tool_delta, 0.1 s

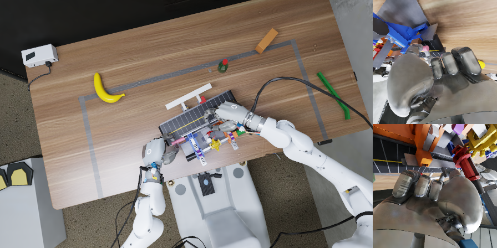R 85 987 108, -55 79 -28, 41 -4 -91, 6, tips -56 -156 226, -55 -168 225, -28 -145 132, -7 -147 129, 13 -153 122. L -40 1017 35, 46 87 16, -57 16 80, 7, tips -61 159 213, -64 178 217, -33 152 123, -12 154 120, 8 159 113. Camera 1133, 0 99 11, 100 0 0

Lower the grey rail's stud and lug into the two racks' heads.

R500500500500500500494t500500500i500500500 L497498502500500500493t500499500i500500500m500500500
